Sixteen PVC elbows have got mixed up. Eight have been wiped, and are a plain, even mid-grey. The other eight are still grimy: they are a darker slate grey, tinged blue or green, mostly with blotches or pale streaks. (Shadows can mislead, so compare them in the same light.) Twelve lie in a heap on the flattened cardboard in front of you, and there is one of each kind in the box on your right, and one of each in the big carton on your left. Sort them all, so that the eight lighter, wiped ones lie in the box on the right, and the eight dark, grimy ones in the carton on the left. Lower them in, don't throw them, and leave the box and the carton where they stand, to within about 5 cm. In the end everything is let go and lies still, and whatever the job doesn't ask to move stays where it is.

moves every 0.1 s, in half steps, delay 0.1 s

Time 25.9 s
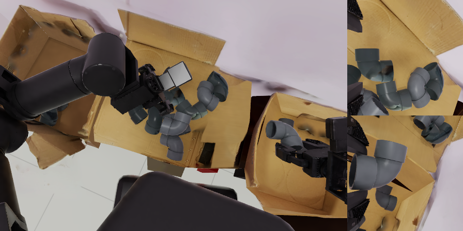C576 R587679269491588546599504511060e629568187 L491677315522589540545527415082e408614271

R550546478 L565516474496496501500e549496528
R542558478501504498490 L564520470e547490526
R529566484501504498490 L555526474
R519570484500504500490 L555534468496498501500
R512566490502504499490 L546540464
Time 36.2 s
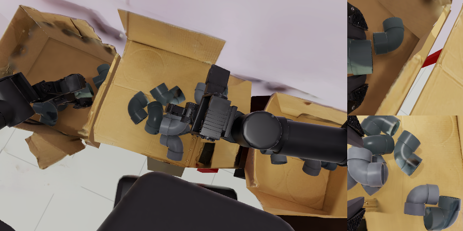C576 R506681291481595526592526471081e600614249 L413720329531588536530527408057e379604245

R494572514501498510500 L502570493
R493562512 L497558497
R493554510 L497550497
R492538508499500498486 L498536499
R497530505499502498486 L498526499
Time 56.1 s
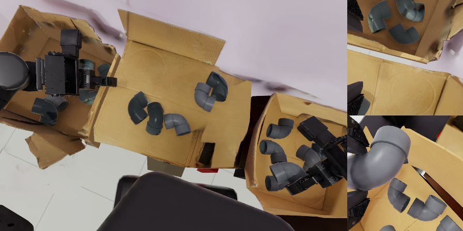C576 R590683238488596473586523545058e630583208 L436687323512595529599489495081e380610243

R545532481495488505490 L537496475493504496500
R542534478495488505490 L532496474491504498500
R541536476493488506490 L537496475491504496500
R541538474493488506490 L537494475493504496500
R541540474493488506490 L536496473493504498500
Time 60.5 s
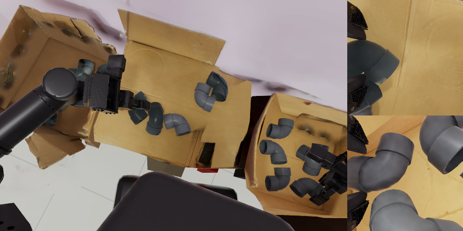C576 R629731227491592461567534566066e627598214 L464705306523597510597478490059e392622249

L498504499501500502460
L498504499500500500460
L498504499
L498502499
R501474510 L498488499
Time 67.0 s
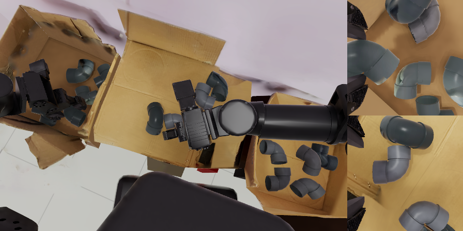C576 R507693282494598516597502523080e591606261 L401716305500600500592500540059e380612239

L504498505
L504496505
L503498503
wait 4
R498528507 L495526505
R497556511 L491552511
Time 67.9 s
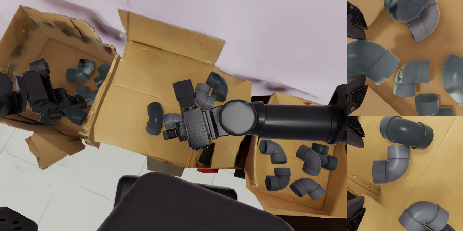C576 R506694283494598517597502523080e590606261 L401716306501600501592499540059e380613240

R499572504 L491564505
R499572504499500498500 L496564501
R499562504 L498556499
R499554502 L499548498
R499540502498500499486 L498534501
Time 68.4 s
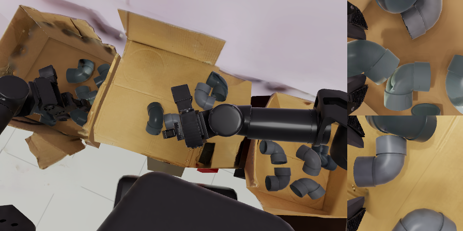C576 R506708286495598518597501523080e586611261 L400730307501600501592499540059e386619244

R500528500498500499486 L499524498
R500514500500500500460 L498512499499498502514
R501506496500498500460e500512494 L498506499498498501514
R498502494500498500460 L498502501500500500512
R499502496498502501460 L498502499500500500506
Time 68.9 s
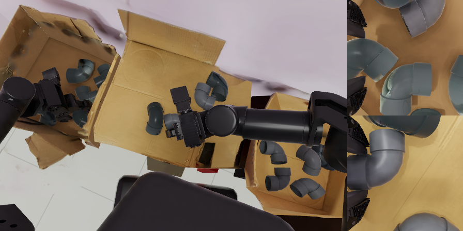C576 R506714287495598518597500523058e583614260 L400735307501600500592499540066e389622246

R499502498498502501460
R499502498498500501460 L497502497
hold
hold
R510474497 L491484507
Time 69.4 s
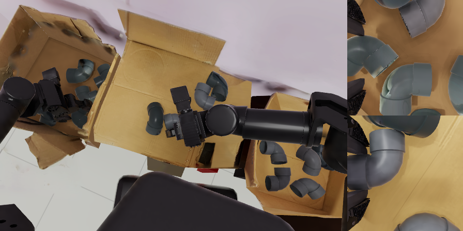C576 R506714286495598517597500523058e583615260 L400735307501600500592499540073e389622246

R519446495 L485468514
R537420504 L480452526
R547408506502502501490 L481444528
R557408505504504501490 L492432523
R559412502502504501490e566460469 L503424518
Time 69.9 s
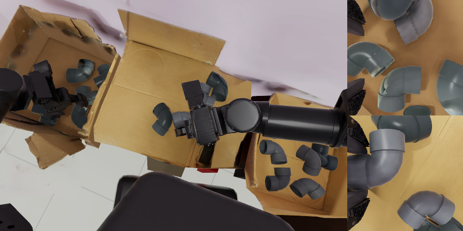C576 R513701285496599516598500522058e593608258 L397727310501600499592500540073e388618247

R559430502 L519424507
R556444507502502501490 L524426497e476484473
R557458503502504499490 L531432491e478486473
R557466503 L535436492502502499500
R536478502 L521460494
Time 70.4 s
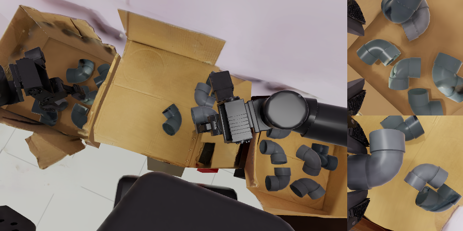C576 R531685284497599516598500518058e609598249 L402707311500600500592500540073e381612242

R538480504502502501490 L527468492502508499500
R554478501 L534464486502512501500
R570478505502504499490 L542462488504514501505
R566480505502504499490 L540470487504514501505
R567484502502504499490 L542476486502514499507
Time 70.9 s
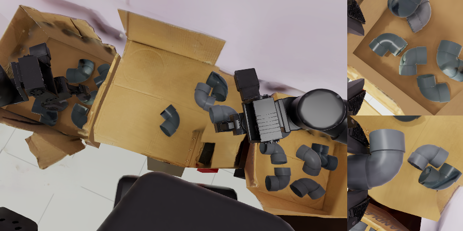C576 R545681284497599516599500516058e617593240 L410698308500600502595499532074e378608239

R567486502502504499490 L542480486502512499505
R567486502502504499490 L544482486504514499500
R569488504502504499490 L543484484504514501500
R572490505502506499490 L544486486504514501500
R572492505 L546490485504516501500
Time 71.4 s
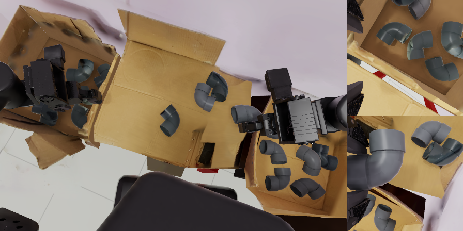C576 R562679283498599516599500513058e624588228 L421693304500600505598499521080e377608238

R570492505502504499490 L546492485502516501500
R572494505 L547494483502514499500
R572496505502506499490 L550494486504514499500
R571496503502506499490 L548496485504516501500
R571498503502504499490 L550498484504516499500e508504512
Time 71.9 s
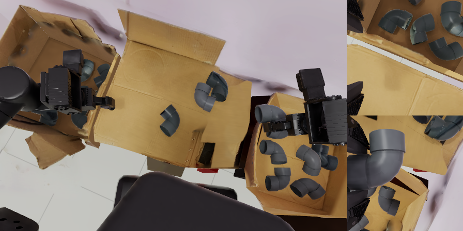C576 R580679282498599517600500509058e628585217 L433691300500600507600499508080e379610239

R572500505502504499490 L550498486504516499500e506502515
R571504503500506500490 L546496485504516501500
R571504503500506500490 L548498485504516501500
R571508503 L548498487504516501500
R571510503501504498490 L550498486504516499500
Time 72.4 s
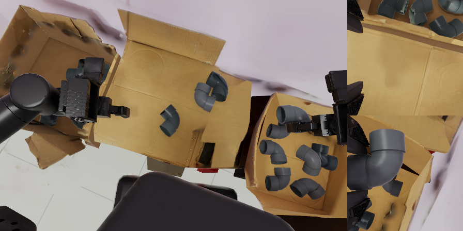C576 R598681282498599516600501506058e630583211 L445691296501599510600500494080e381613241

R569516502501506498490 L550498486504516499500
R566522500 L548498485502516501500e515504523
R563532497500506500490 L550496484502516499500e513500525
R559538496498506501490 L549496489504516501500
R555544495 L548498487504514501500
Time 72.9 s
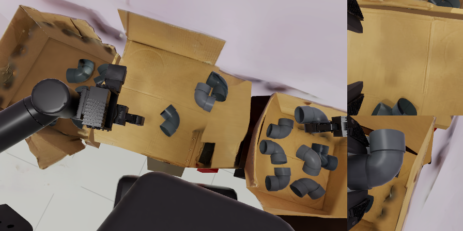C576 R614686282500598518600500503058e630583208 L455691292503599512598500481080e385616245

R549548499500504500490 L551498484504514499500
R543552496 L550498486504514499500e519504524
R543556496499504498490 L550498486504514499500e521500530
R534554497e497526511 L543496490504514501500
R529546498500504500490e496526509 L539496489502512501500
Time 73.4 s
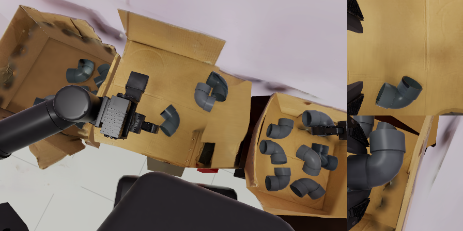C576 R626699282500598517600500500058e630586210 L468691288504599515595501470080e390619250

R521534502 L531498493502508499500
R513518503 L518498497e503484520
R511514503 L514498498502504499500e500478523
R511518503 L513496501
R511518501 L516498498502504499500
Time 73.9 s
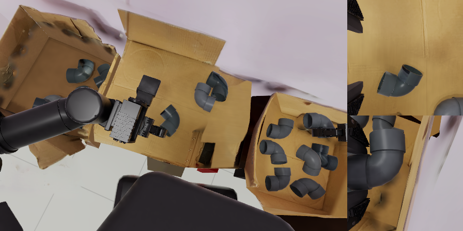C576 R632707281500598517600500498058e629590211 L474691286505599516593501464080e393619255

R508514500500502500490 L514498498
R507512502 L510498499501504502500e505484517
R506510500 L510498499e504480522
R506510500 L509496502502504499500
R507510502 L510498497
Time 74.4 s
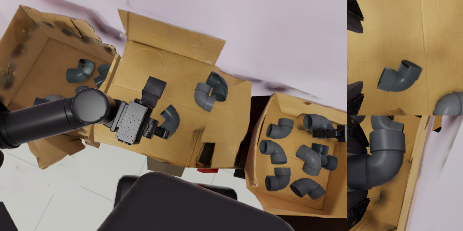C576 R634711281501598517600500497058e628591213 L477691286504599516592502462080e395617258

R505508503 L510498497
R503504503 L508498500e503488512
Le501486510
L499498502
hold
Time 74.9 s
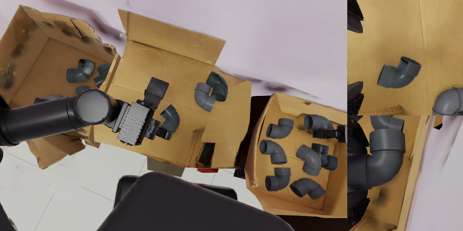C576 R635712281501599517600500497058e628592214 L479691285505599516592502460080e395616260

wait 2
R491520505500510500490 L525514499506512492500
R483540507500520500490 L549530497510524483500
R488550501498522501490 L550544492507530479500
R499552496498522499490 L539550498509530479500
R505550495499514498490 L525558508506520486500
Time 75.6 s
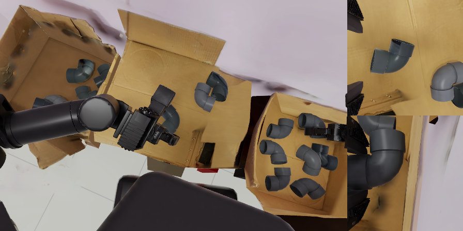C576 R632720283502598517599500484058e626596217 L488697285522595520583493445080e396618259

R503548495 L515566508504514493500
R503540495 L513560509501506498500
R501532498 L512552505
R503522497 L514538504500500500486
R503516497 L509528502500500500486
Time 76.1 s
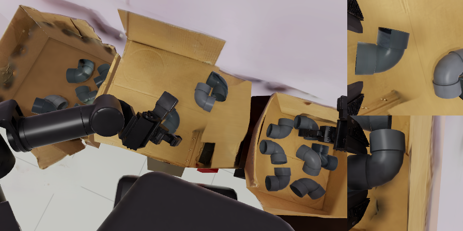C576 R632730282503598517598500480058e624602221 L492710288529593521578490438079e399622258

R501508498500500500514 L504514499498500499460
R499504498500500500514 L502506499500500500460
R499502498500500500512 L500502500500500500460
R499500498500500500506 L500502500500500500460
L500502500500500500460
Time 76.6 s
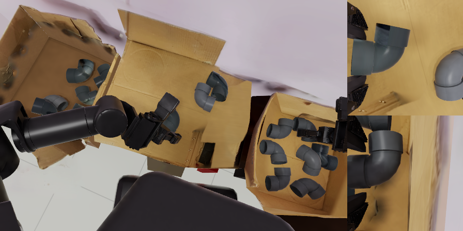C576 R633732282503598517598500480069e623603221 L493713288529593521577490438058e400623258

L500502500500500500460
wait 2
R501480496 L494474502
R500458494 L488448503
R490438503 L472442518502496499490
R477428508502498499500 L454452527504492499490e461478480
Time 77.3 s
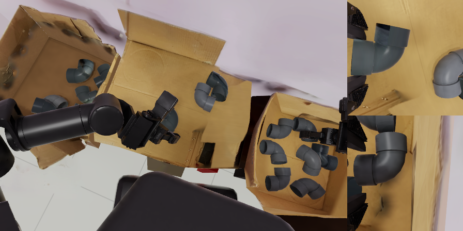C576 R633726280504599516598499480071e625600218 L491707288529594520578490438058e398621258

R464430512501490498505 L445468526504488501490e459482472
R458432514503484495505 L450478520504486501490
R464450514503486497500 L464484514502490501490
R464452514501486498508 L461486515502490501490
R462444513500482494506 L455484519504488499490
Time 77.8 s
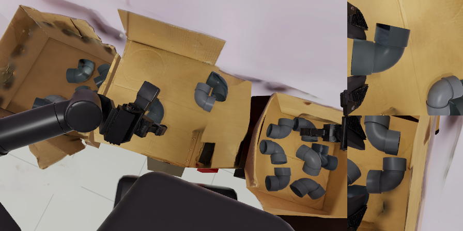C576 R625711281506598517599496489075e628592213 L479701294525593526584493446058e389615253

R465450516503486497505 L459488518504490501490
R463452515503486497500 L459488518504490501490
R460446511502482493500 L453488519504486501490
R463454515503484495500 L459490518504488501490
R464456514503484495500 L461490515504488501490
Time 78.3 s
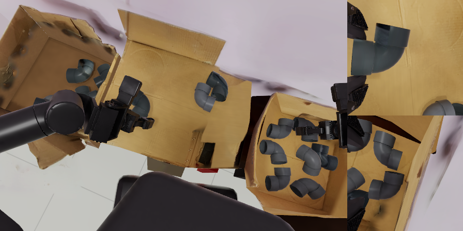C576 R616699283508598518600491503081e629589211 L467698299521592532589495455058e383610248

R460448513502480493500e499502502 L450490520504486501490
R467460515503486497500e499504502 L461494517502490501490
R464468514501488498500 L459494518504488501490
R459464509500482494500 L448492521506482500490
R447458519503480495500 L432494525507480502490
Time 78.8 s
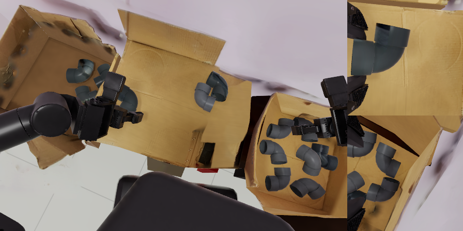C576 R609691284511597520598486514081e629589212 L458697303518591537593497464058e379606244

R451462518502482493500 L436494524504482501490
R451468518502482493500 L435496526505480503490
R450470516503482495500 L435498528507478502490e487488477
R449474516503482495500 L436500524507480502490
R447478517503482495500 L434502523505480503490
